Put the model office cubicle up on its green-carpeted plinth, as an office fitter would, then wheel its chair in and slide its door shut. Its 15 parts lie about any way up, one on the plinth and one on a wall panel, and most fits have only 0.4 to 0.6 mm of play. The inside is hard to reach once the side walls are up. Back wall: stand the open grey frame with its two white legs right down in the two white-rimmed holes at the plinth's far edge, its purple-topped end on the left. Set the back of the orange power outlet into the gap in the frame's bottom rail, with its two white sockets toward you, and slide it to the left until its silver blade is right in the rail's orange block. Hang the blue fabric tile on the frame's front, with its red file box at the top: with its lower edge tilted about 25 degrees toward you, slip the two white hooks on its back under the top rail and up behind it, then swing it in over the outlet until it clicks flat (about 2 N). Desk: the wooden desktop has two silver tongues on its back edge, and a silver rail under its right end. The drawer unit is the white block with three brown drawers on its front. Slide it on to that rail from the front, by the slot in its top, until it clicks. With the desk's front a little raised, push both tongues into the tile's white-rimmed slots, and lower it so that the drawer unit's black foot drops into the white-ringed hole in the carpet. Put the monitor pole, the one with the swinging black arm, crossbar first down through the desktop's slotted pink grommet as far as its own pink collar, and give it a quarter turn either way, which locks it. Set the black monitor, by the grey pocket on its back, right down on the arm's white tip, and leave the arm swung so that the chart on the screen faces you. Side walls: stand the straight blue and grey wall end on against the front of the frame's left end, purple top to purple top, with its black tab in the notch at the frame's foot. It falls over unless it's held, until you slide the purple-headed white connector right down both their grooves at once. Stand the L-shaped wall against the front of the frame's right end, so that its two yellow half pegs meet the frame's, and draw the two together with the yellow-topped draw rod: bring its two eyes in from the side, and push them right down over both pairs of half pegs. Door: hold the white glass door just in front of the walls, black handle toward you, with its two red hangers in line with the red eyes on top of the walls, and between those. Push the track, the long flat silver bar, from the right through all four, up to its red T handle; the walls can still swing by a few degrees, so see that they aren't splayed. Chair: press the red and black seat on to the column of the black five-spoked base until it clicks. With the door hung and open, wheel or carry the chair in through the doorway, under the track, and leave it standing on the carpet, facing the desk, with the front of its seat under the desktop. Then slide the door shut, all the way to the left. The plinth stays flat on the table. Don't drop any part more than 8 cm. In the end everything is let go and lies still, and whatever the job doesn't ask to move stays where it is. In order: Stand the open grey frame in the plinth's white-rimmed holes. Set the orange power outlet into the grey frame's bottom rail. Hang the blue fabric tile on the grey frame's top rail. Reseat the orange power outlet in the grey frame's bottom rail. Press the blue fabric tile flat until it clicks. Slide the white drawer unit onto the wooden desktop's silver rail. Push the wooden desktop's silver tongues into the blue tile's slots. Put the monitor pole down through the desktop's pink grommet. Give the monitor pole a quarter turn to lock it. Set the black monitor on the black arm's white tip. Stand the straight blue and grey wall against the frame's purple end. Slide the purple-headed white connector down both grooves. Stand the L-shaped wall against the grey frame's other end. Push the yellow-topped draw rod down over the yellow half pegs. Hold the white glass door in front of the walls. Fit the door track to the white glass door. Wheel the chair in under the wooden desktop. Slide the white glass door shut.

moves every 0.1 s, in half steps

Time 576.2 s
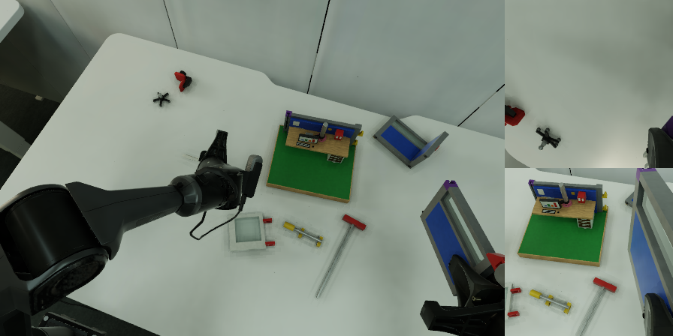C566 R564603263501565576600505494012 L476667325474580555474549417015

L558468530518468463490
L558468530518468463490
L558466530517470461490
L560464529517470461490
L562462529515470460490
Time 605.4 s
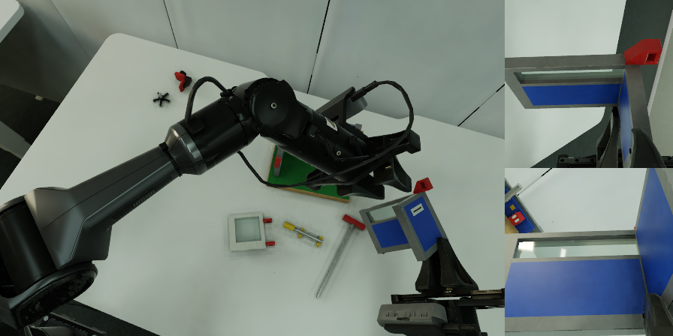C566 R569620273508505600556417500012 L549604287581555477556417499034

R500490500 L497498490
R500494500 L498500494
L497500497
hold
hold
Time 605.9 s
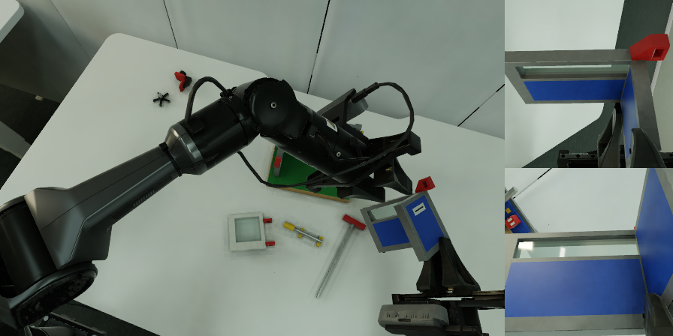C566 R569619273508503600556417499012 L549604287581554476556417499034

hold
hold
hold
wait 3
L502498499501502497500
L504500499500504494500
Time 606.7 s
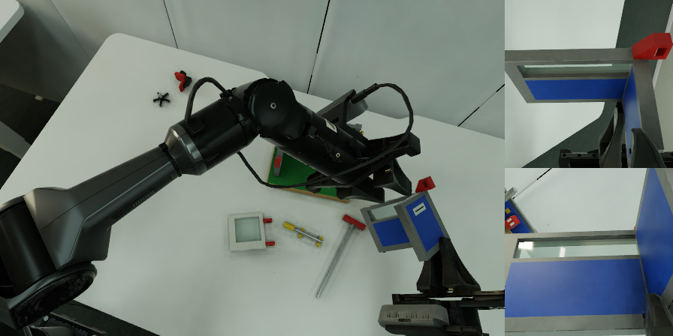C566 R569619273508503600556417499012 L549604286581554475555417498034

L512506498
L520512496
L526520496
L532524496
L536522495
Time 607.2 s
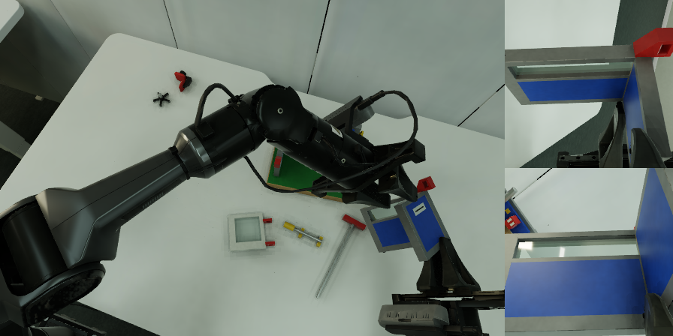C566 R569619273508503600556417499012 L552606284581552473554416498034

L536520495
L535520497
L531518499
L527518500
L524518503
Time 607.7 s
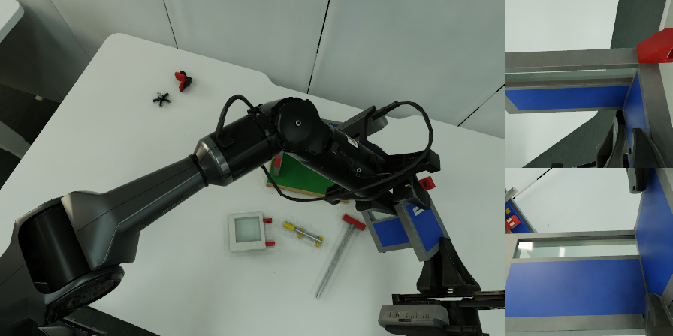C566 R569619273508503600556417499012 L557608283581552473553415498034

L524518503
L522518503
L520516502
L516512503
L512510505
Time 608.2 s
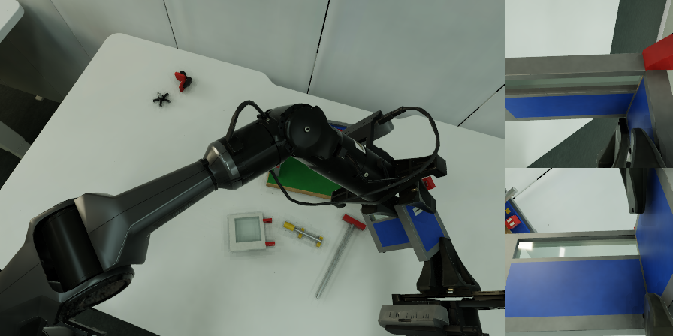C566 R569619273508503600556417499012 L559610282581552473553415498034

L510508505
L508508506
L508508506
L508508506
L508508506
L505504503
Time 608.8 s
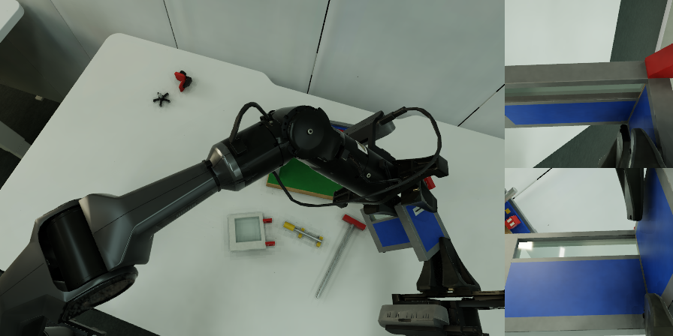C566 R569619273508503600556417499012 L560611283581552474553416498034

hold
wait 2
L485490505
L469482510
L454474515
L449464516
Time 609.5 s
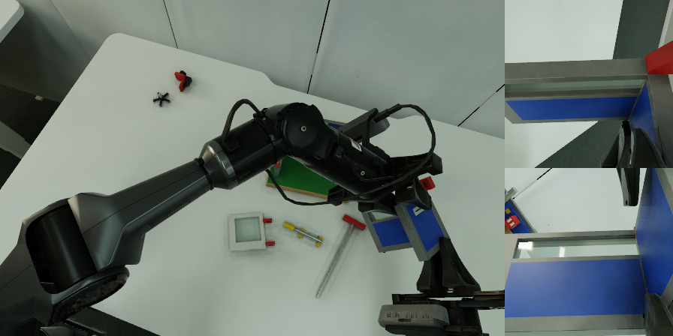C566 R569619273508503600556417499012 L557609284581553475554416498034

L454468513
L465476503
L472484498
L475486495
L476486497
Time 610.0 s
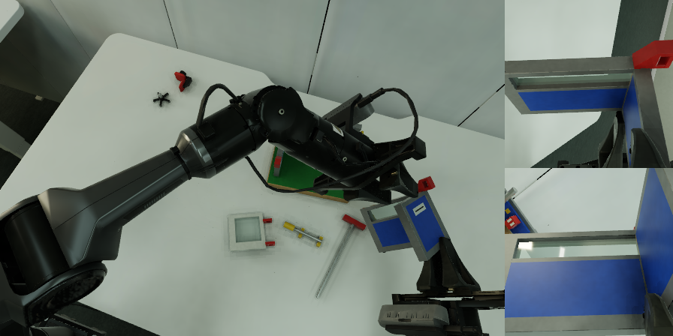C566 R569619273508503600556417499012 L552605286582553476554416498034

L476484497
L480486498
L484490497
L489492493
L489494493
L489494493
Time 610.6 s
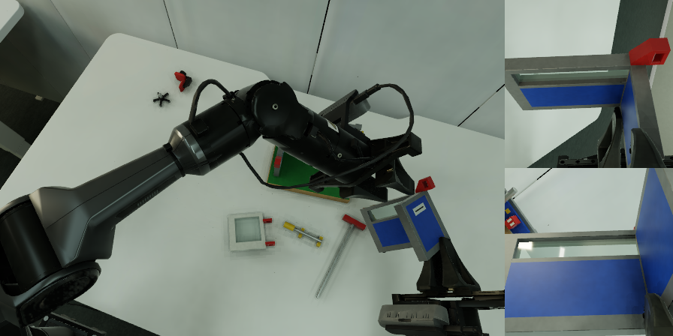C566 R569619273508503600556417499012 L550604287581553475554416498034

L489494493
L492494494
L495496497
hold
hold
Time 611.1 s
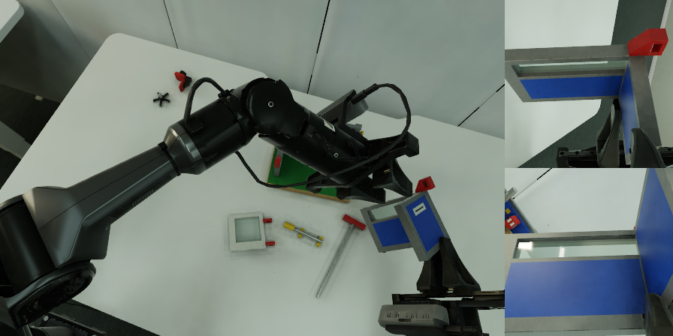C566 R569619273508503600556417499012 L549603286581552474553415498034

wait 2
L502502499499500503500
L503504497
L511508496
L520514498
L529518497
L534526494
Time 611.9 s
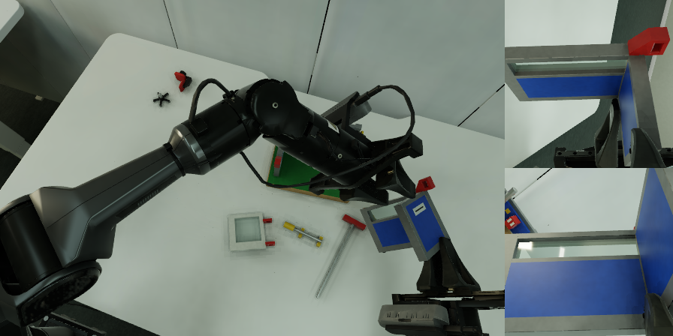C566 R569619273508503600556417499012 L550604285581552473554416499034

L534528495
L535526497
L526520502
L526518502
L526516502
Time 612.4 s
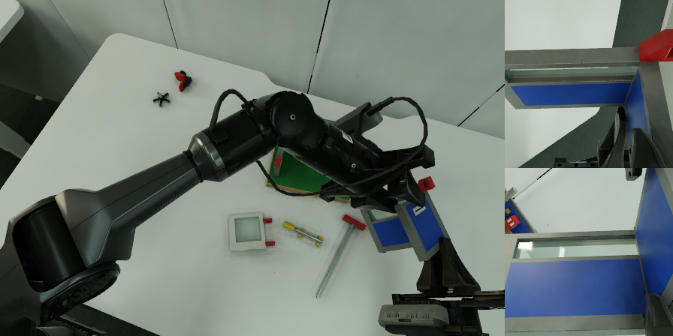C566 R569619273508503600556417499012 L555607284581552472554416499034

L525516500
L525518500
L525518500
L523518501
L521516502
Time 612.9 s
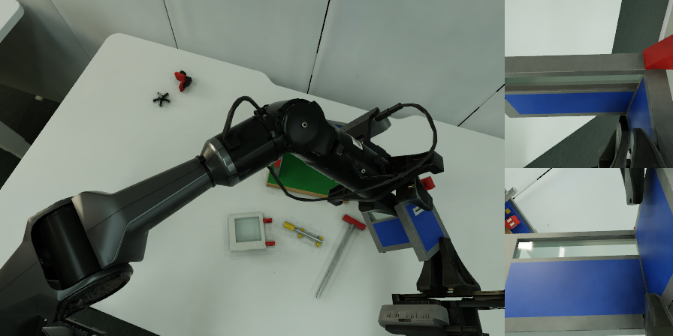C566 R569619273508503600556417499012 L558609283580552472554416499034

L518512503
L514510504
L512508505
L510508505
L510508505
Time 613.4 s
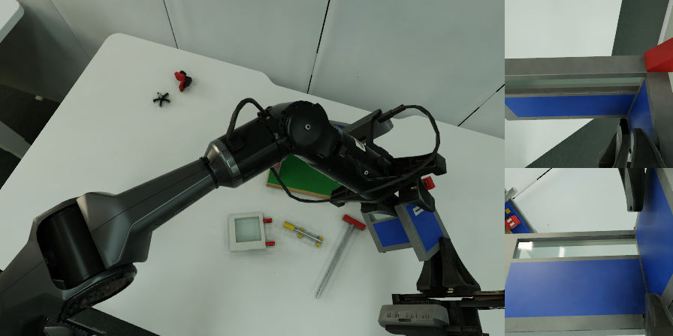C566 R569619273508503600556417499012 L559610282581552472554416499034

L510508505
L508508504
L505504503
hold
hold
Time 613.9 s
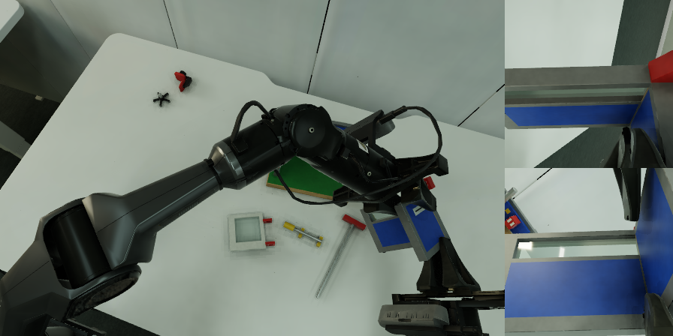C566 R569619273508503600556417499012 L560611283581553474555416499034

hold
L485490505
L469482510
L458476513
L456470512
L459472509
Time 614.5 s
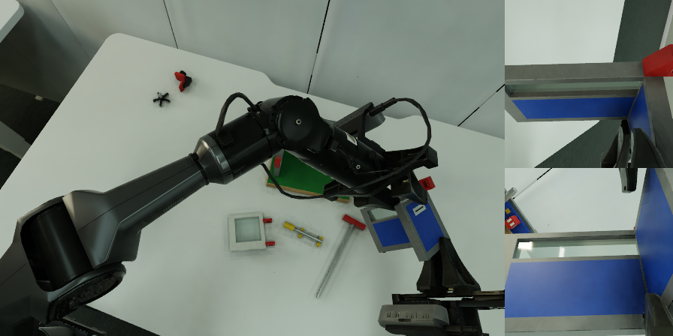C566 R569619273508503600556417499012 L555608285581553475555416498034

L471480501
L475484500
L476486497
L476484497
L476482497
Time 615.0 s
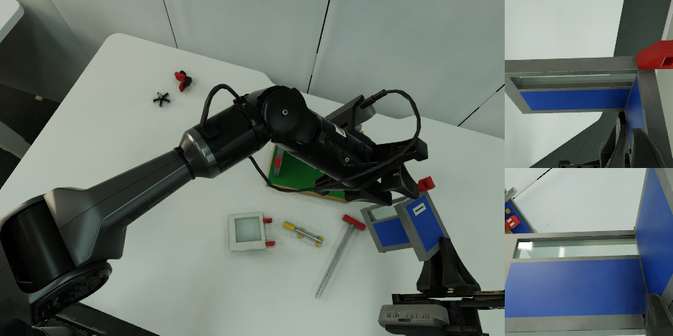C566 R569619273508503600556417499012 L552606286581553475555416498034

L475482500
L474484498
L480488496
L486490494
L489492493
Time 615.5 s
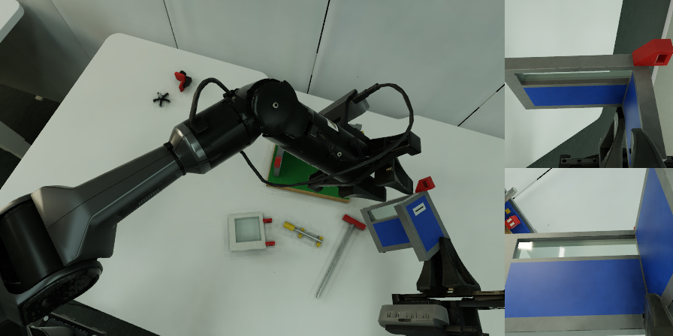C566 R569619273508503600556417499012 L550605287581553475555416498034

L489492493
L489492493
L489492493
L492494496
L495496497
hold
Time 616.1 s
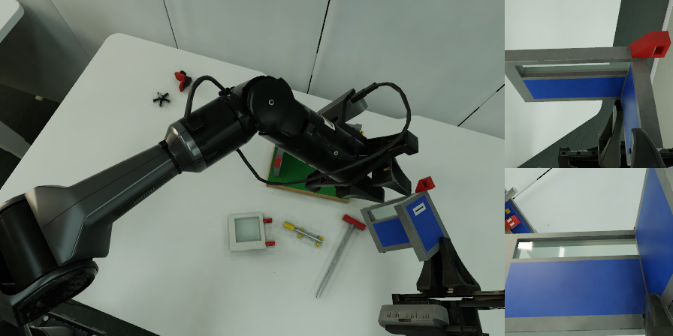C566 R569619273508503600556417499012 L549604286581553474554416498034

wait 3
L502502499
L504504499
L513508496
L521514493
L528518495
L536522493
L538524494
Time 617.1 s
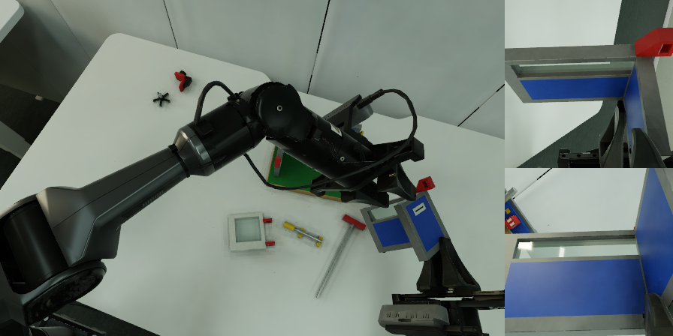C566 R569619273508503600556417499012 L551606285580553473554416498034

L537524497
L535522497
L531520499
L529518499
L522514503
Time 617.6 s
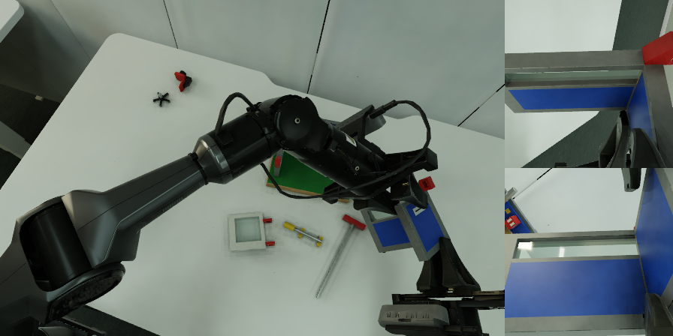C566 R569619273508503600556417499012 L556609283580552472554416499034

L520512504
L520514502
L523516501
L523516501
L518514503
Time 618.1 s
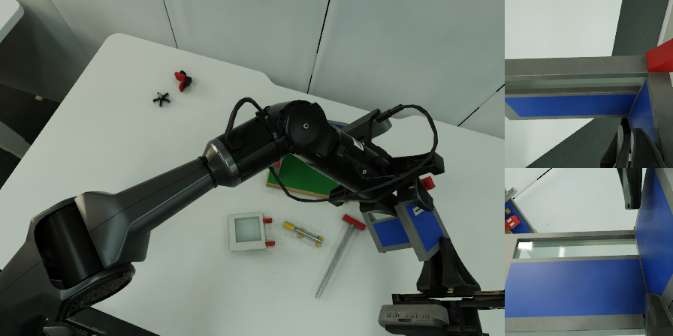C566 R569619273508503600556417499012 L558610283580552472554416499034

L514510504
L510508505
L510506505
L510508505
L510508505
L508506504
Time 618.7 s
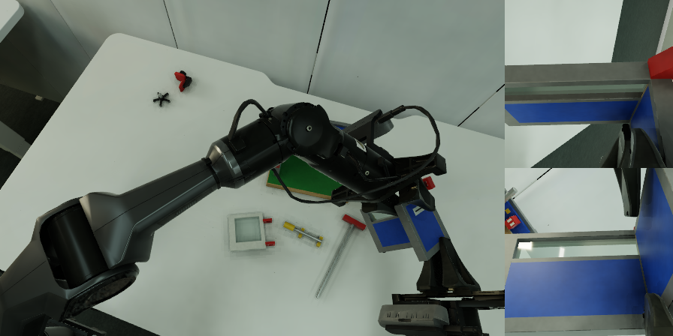C566 R569619273508503600556417499012 L559611283581553473554416499034

L504504501
hold
hold
hold
L485492505
L469482510
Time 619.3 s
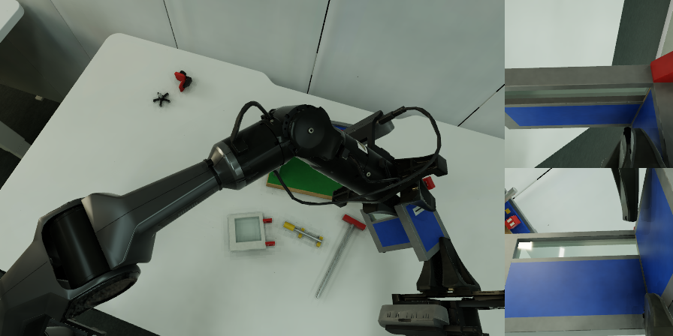C566 R569619273508503600556417499012 L560611283581553474555416499034

L454474515
L447464517
L454466513
L466474505
L472482498
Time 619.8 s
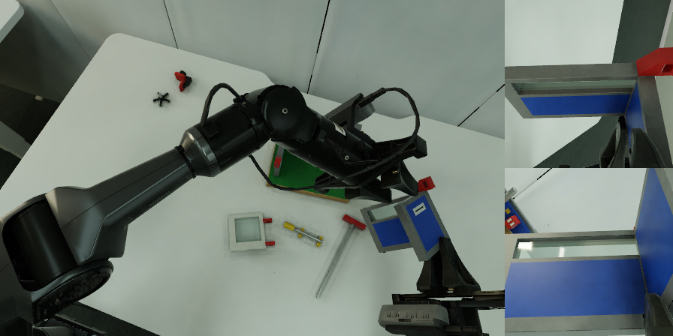C566 R569619273508503600556417499012 L553607287581553476555416498034

L475486495
L475484495
L476482497
L480486496
L486490496
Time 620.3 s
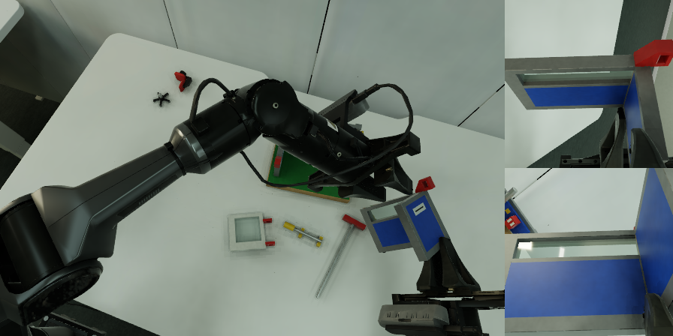C566 R569619273508503600556417499012 L550605287581553475555416498034

L489492493
L489492493
L491494492
L491494492
L492494494
L495494497
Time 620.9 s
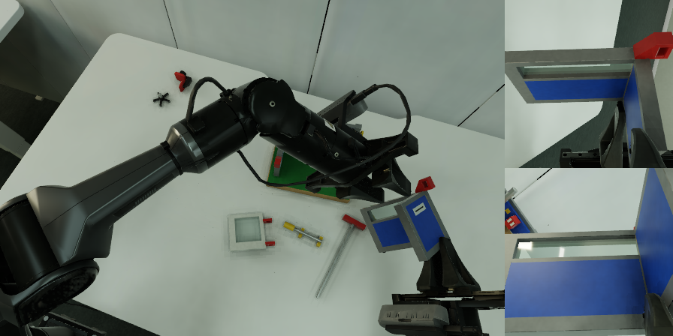C566 R569619273508503600556417499012 L549604286581553474555416498034

hold
hold
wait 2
L506508498500496500500
L513514496
L522518497
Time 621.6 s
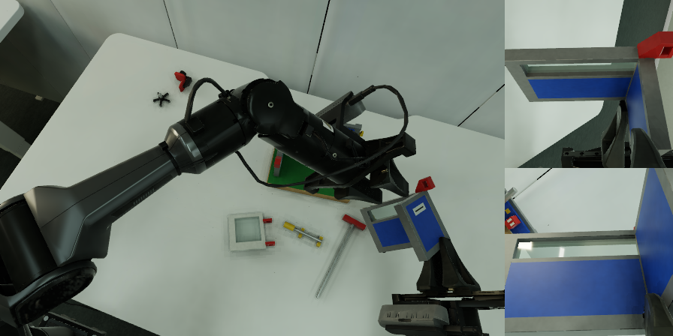C566 R569619273508503600556417499012 L549605286581553474555416499034

L530520497
L537526492
L540528494
L539524496
L535520497
